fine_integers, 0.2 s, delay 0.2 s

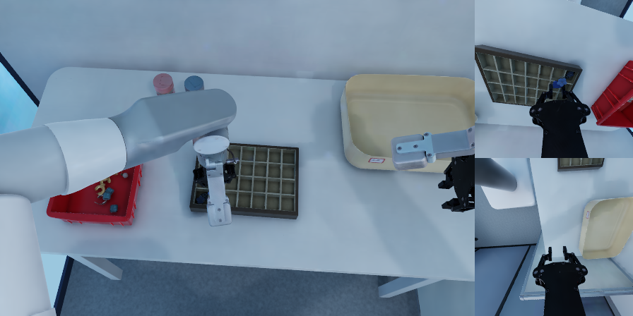R 383 -294 269, 0 -1 -100, 100 2 0, 29. L 449 114 67, -1 0 -100, -24 97 1, 20. Camera 122 37 862, 45 4 -89, 9 -100 0
38283,-29416,26850,22016,22385,-84,2928,44877,11435,6732,3779,-31121,-75,2012

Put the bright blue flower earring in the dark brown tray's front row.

38287,-29414,26842,22009,22394,-103,2980,45044,11393,4961,3750,-31166,-30,1560
